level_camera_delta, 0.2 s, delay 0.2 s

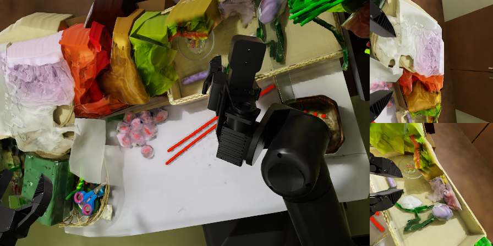R -196 735 41, -32 82 48, 90 41 -11, 22. L -589 603 -177, 1 58 82, 100 1 -2, 94. Camera 855, -36 93 -10, 93 36 0

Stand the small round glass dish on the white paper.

R472524512489508507499
